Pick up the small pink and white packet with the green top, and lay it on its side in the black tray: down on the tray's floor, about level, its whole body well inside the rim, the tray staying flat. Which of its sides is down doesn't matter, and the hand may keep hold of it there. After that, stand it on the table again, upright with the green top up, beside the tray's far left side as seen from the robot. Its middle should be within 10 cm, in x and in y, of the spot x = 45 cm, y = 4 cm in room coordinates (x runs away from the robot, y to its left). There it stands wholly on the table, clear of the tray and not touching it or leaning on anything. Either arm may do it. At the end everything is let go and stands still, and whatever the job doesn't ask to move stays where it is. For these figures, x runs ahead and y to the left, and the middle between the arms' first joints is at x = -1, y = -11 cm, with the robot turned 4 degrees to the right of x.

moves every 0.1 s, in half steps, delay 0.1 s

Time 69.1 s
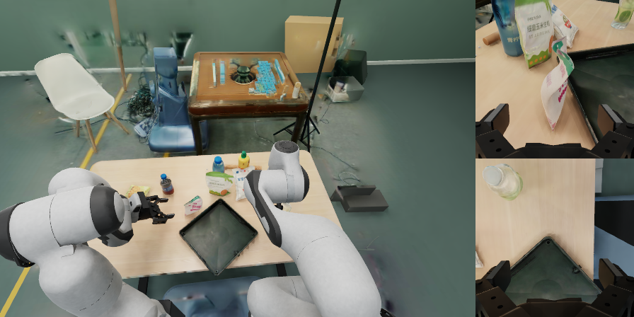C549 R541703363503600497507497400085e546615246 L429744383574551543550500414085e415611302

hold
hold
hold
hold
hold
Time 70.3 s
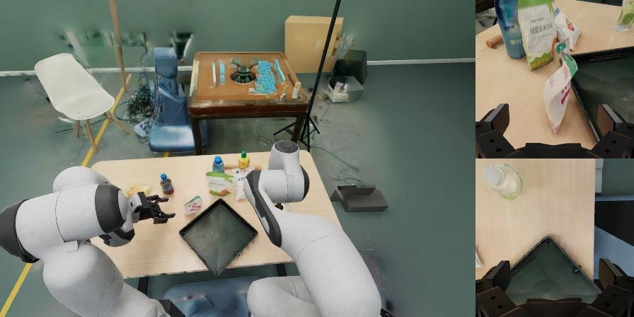C549 R541703363503600497507497400085e546615246 L430745385574549545552501414085e417612305

L554556525497506503500
L552558525495506504500
L545552523497506503500
L539544522
L537538519
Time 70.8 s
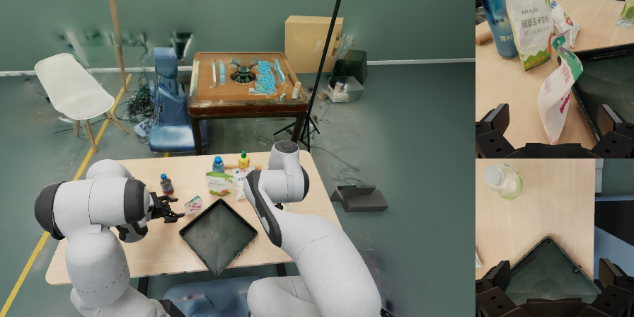C549 R541703363503600497507497400085e546615246 L439753389575550543550501413085e424617315

L531532516
L529526513
L526520510
L522518508
L518512503
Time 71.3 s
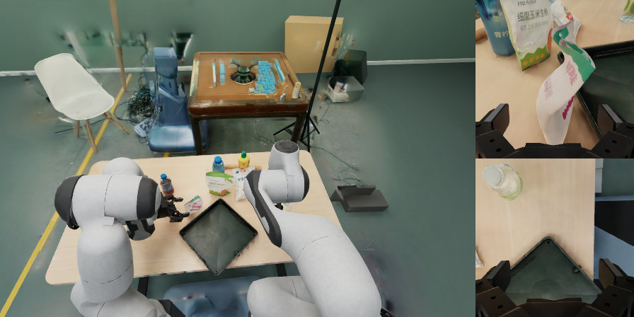C549 R541703363503600497507497400085e546615246 L444758392575550543549501413085e428620321

L518512503
L519512505
L519510505
L518508503
L517508502
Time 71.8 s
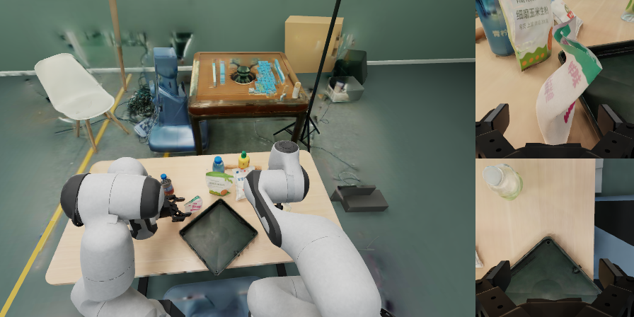C549 R541703363503600497507497400085e546615246 L445759393575550543549501413085e430622323

L513506500498500501460
L512504498497500500460
L510504497497500500460
L510504497497502500460
L510504497497502500460
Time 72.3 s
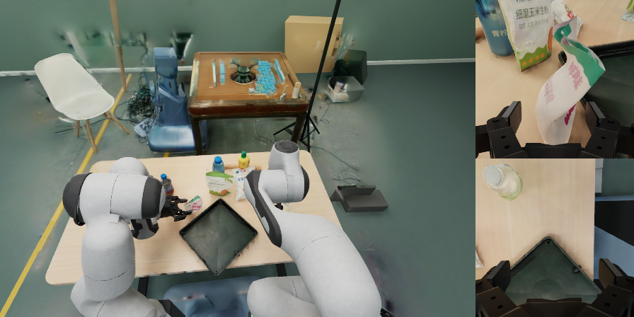C549 R541703363503600497507497400085e546615246 L446760394575550543549501413058e430622323

L510504497497502500460
L510504497497502500460
L510504497497500500460
L507504496497500500460
L506504498498500501460
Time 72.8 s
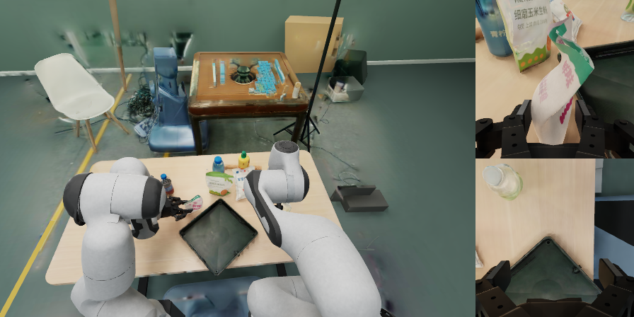C549 R541703363503600497507497400085e546615246 L447760394576550542549501413042e430622323

L503504497
L503504497
L502504499
L502504499
L502504499
L502504499
L502504499
L500504497
hold
L499502498
L497502497
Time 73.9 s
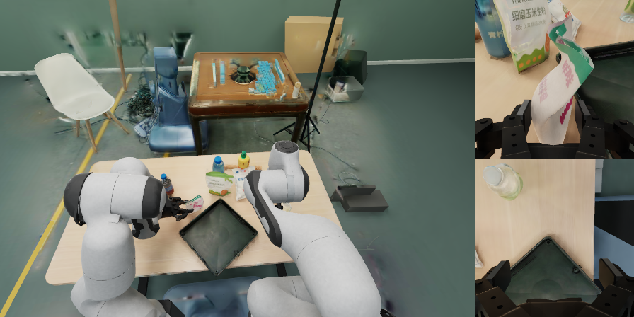C549 R541703363503600497507497400085e546615246 L448760394576550542548501412042e430622323

L497502497
L497502497
L497502497
L497502497
L497502497
L497502497
L494478502
L489454506495500504490
L491434505485498513490
L497416503474498522490
L510406497466500525490
L522402492465500527490
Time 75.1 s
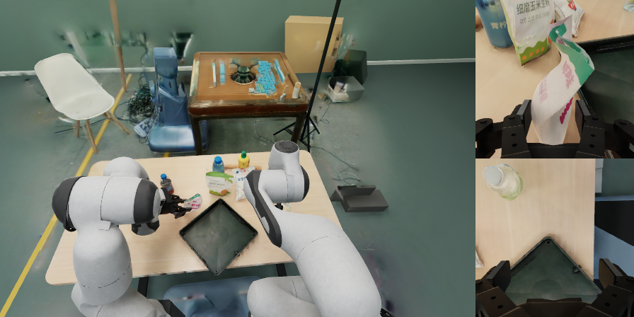C549 R541703363503600497507497400085e546615246 L445756394570561537549497413042e429618316

L528412484464500525490
L531424477463498528490
L533440468462500529490
L538450461462500529490
L541460456463502531490
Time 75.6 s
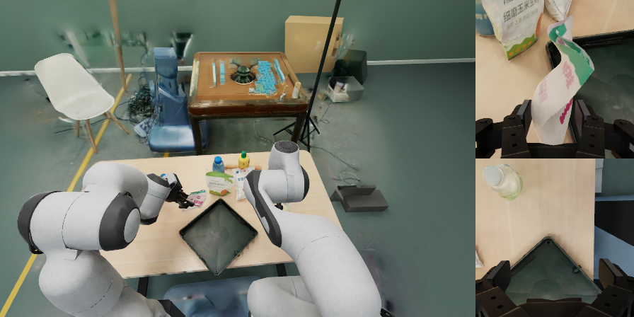C549 R541703363503600497507497400085e546615246 L451744392556581518549485414042e424611301

L543468451466502534490
L546476452468502537490
L549482452471502540490
L550488451472502541490
L550494448473502543490
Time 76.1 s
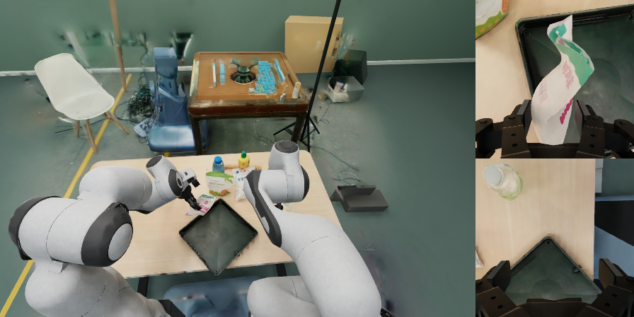C549 R541703363503600497507497400085e546615246 L460741384535594498550479416042e424609296

L546502449476502546490
L543510451477502548490
L538520458480502551490
L535528463482502554490
L529536469485500557490
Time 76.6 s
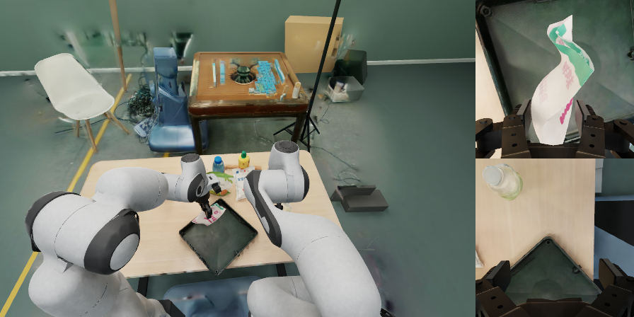C549 R541703363503600497507497400085e546615246 L472742374508598485552482416042e429610297

L527542473486500558490
L519544482488498557490
L514544489491498555490
L503540497491496549490
L497534503493496545490
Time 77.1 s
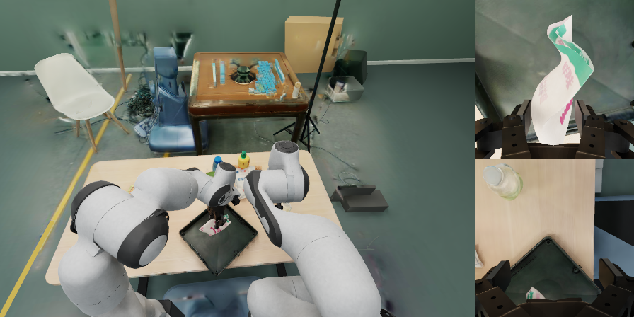C549 R541703363503600497507497400085e546615246 L480750366478595477554492416042e442615304

L491528508493496539490
L489524512495496535490
L487520513496496527490
L487516513498496520490
L485510513500498516490
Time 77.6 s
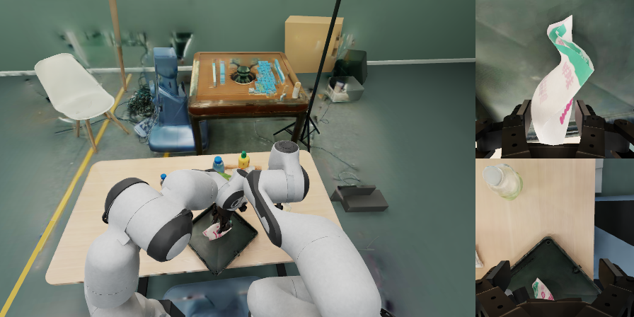C549 R541703363503600497507497400085e546615246 L482758364464589472555497417042e453622309

L481500511500498513490
L482504510502498512490
L482510510502498512490
L482512510502498512490
L482514510502498512490
L482518510503498510490
L482518510503498510490
L482518510503498510490
L482518510503498510490
L482518510503498510490
L482518510503498510490
L482518510503498510490
L482518510503498510490
L482518510503498510490
L481500511505498503490
L479482512507498496490
L472462516512498480490
L464440519515498464490
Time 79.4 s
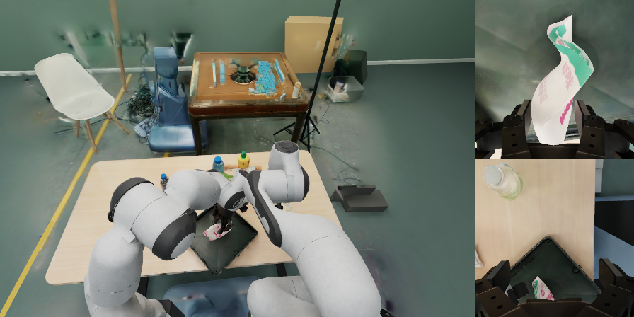C549 R541703363503600497507497400085e546615246 L483759365463589473555497417042e453622310

L447424518513496453490
L433414514512496446490
L422416513512496443490
L416424512512496443490
L414436512515494443490
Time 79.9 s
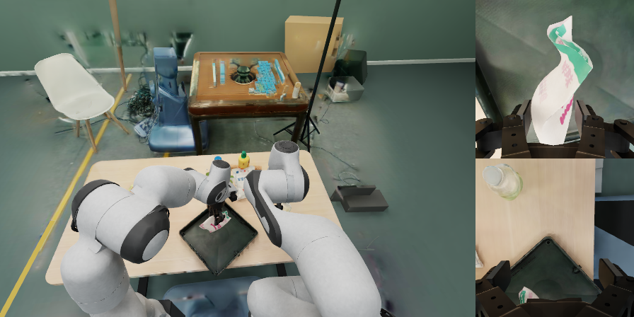C549 R541703363503600497507497400085e546615246 L477750372491597480554488417042e439614304

L412446513517494445490
L410458517521494447490
L409464518522494448490
L410474520527492451490
L410480523530492452490
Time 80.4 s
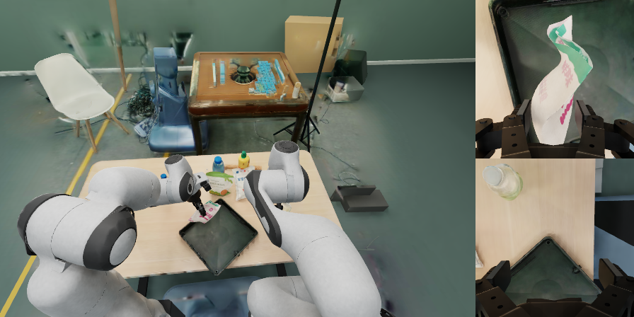C549 R541703363503600497507497400085e546615246 L463743379526596491552478417042e425610296

L413488523535494455490
L415494523537494457490
L421502524539496460490
L425508526542496463490
L432518525543498464490
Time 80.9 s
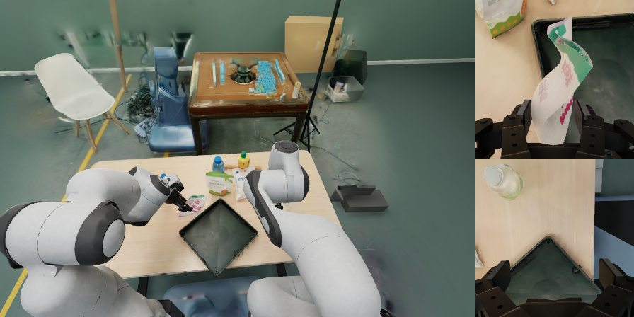C549 R541703363503600497507497400085e546615246 L448743385552584514551482416042e420609295

L438526525543500464490
L448530525540502467490
L454534525539502468490
L463532528535504471490
L469532528532504473490
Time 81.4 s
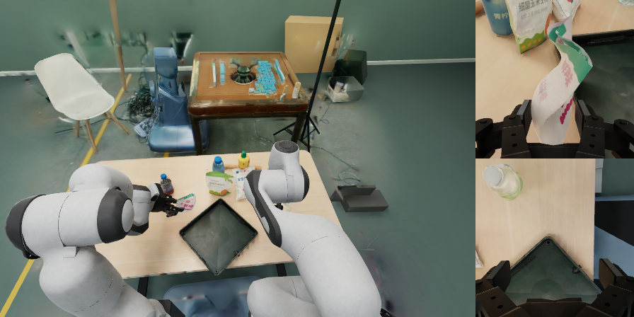C549 R541703363503600497507497400085e546615246 L438748388567566534550493414042e420612304

L475530526528504477490
L479528525525502480490
L484526521517502486490
L487522519512502490490
L492516515508502494490
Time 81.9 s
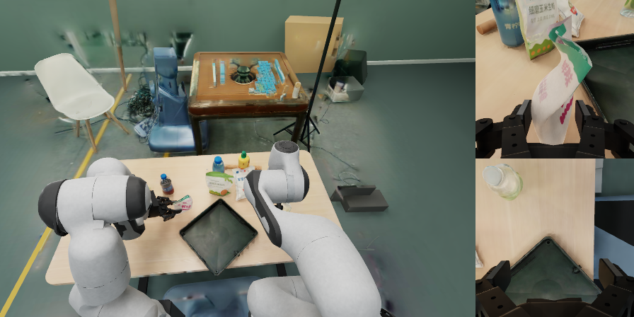C549 R541703363503600497507497400085e546615246 L434756390574553542549499413042e423618318

L496506514505502493490
L497504513505502493490
L499502511506502492490
L498502510506500492490
L498502507505500493490
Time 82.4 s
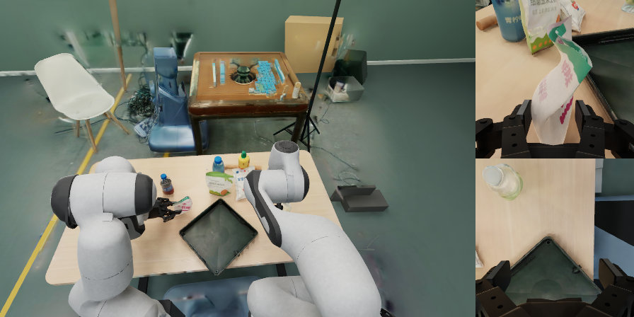C549 R541703363503600497507497400085e546615246 L433759391574552541549500413042e425621323

L498504507505500496490
L498504507
L498502507
L498502504
L497502503
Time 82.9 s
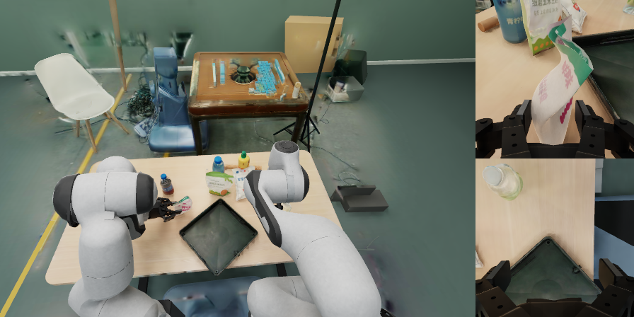C549 R541703363503600497507497400085e546615246 L433760392575551542549500413042e425622324

L497502503
L497502503
L497502503
L497502503
L498502504
L498502504
hold
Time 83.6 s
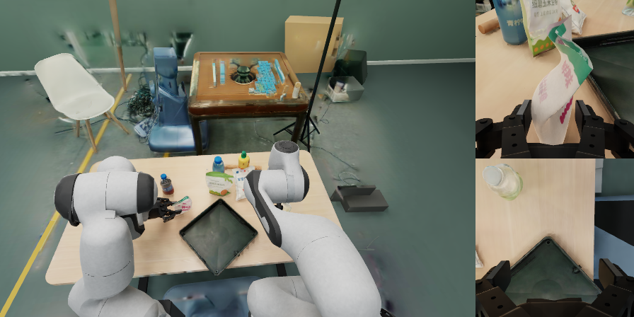C549 R541703363503600497507497400085e546615246 L433760392576550543549501413042e425623325

hold
L500502500500500500520
L499502498500500500520
L499502498500500500520
L500498500500500500513
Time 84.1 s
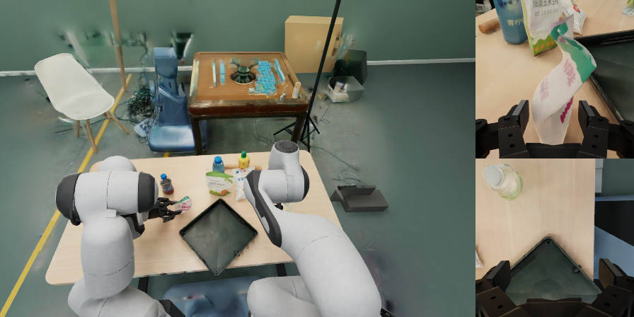C549 R541703363503600497507497400085e546615246 L433760392575550542549501413053e425623326

L501492502
L503488503
L504488502
L504488502
L503488500
L503488500
L503488500
L503488500
L489478493502500499523
L476470486502500499523
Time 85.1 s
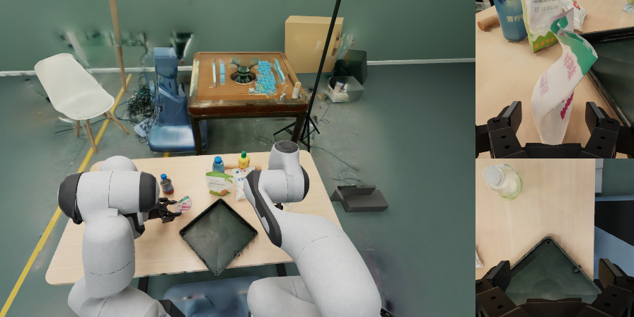C549 R541703363503600497507497400085e546615246 L432761392575551542549501413064e425624326

L454448473502500499519
L434426458500502497511
L428402451
L430384447
L452388454499498493500
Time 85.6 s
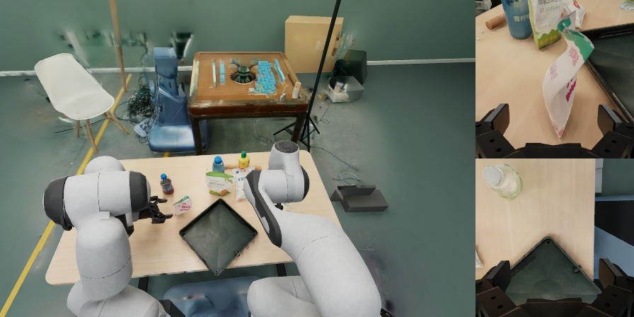C549 R541703363503600497507497400085e546615246 L422756389575552542547502412085e420620322

L472398460499498493500
L494422468
L504444473
L509464477
L508480478
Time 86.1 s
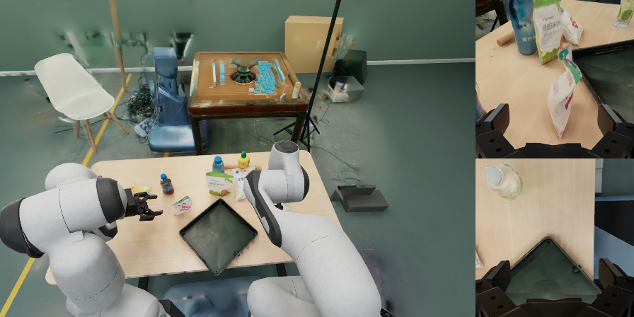C549 R541703363503600497507497400085e546615246 L416741386576549543548503412085e413613308

L506488479
L505492481
L503492482494498502500
L503492482
L503492482
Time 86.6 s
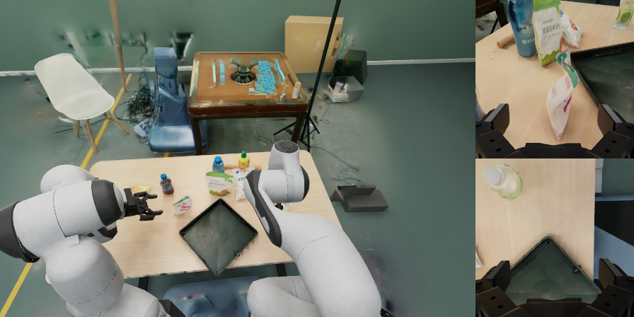C549 R541703363503600497507497400085e546615246 L416740386576548543548503412085e413613306

L504490483
L504490483
L504490483
L504490483
L504492483
L507490486
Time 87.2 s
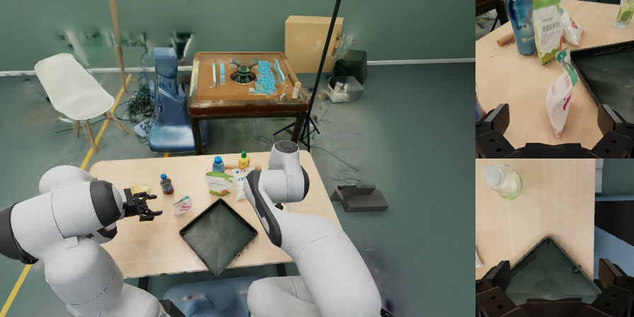C549 R541703363503600497507497400085e546615246 L416741385576549543548502413085e412612305

L505490491
L505494493
L503496495
L502498496
L502498496
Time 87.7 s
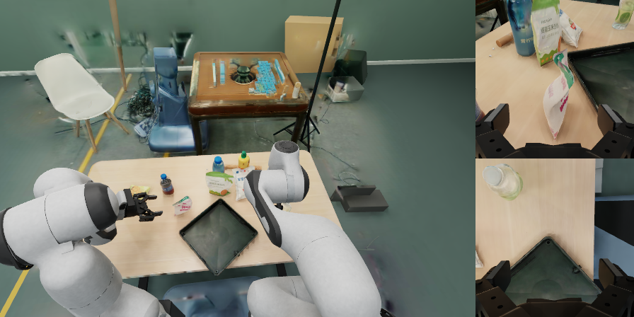C549 R541703363503600497507497400085e546615246 L416739384576549543549501413085e412611302

L502498496
L502498496
L502498496
L502498496
L502498496
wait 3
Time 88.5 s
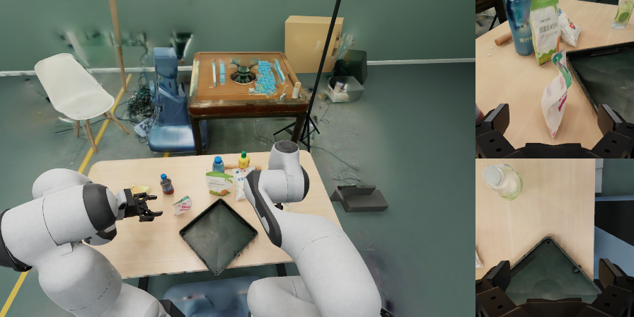C549 R541703363503600497507497400085e546615246 L417739383575550543549501413085e412611301

hold
hold
hold
hold
hold
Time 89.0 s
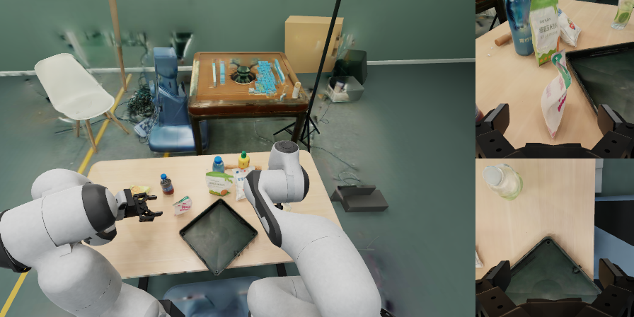C549 R541703363503600497507497400085e546615246 L417739383575550543549501413085e411611301

hold
hold
hold
hold
hold
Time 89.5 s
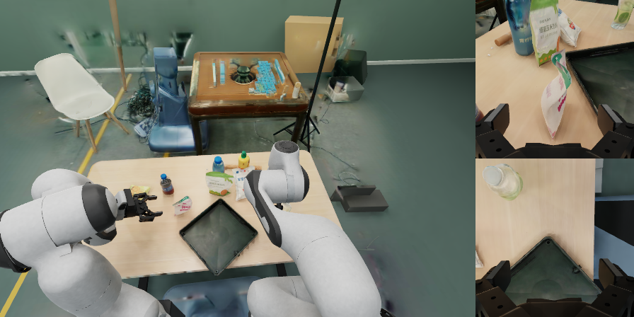C549 R541703363503600497507497400085e546615246 L417739383575550543549501413085e411611301

done
